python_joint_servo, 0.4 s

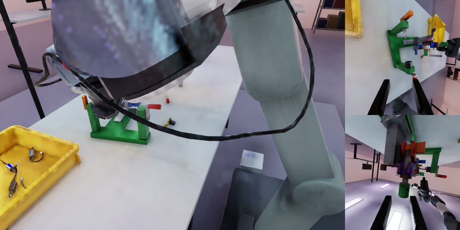R joints -71 -71 93 -80 155 48 -60, 397 -133 204, 25 93 -27, -97 22 -12, 34. L joints -4 89 -10 -128 93 36 56, 285 215 208, 25 -56 -79, 1 -81 58, 43. Camera -87 676 538, 33 -77 -54, -92 -39 -1
right.servo_j([-1.246, -1.237, 1.622, -1.404, 2.700, 0.844, -1.044])
right.gripper.move(0.034)
left.servo_j([-0.073, 1.560, -0.167, -2.241, 1.625, 0.628, 0.971])
left.gripper.move(0.043)

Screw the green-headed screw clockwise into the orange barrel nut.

right.servo_j([-1.031, -1.403, 1.356, -1.822, 2.406, 0.399, -1.471])
left.gripper.move(0.044)
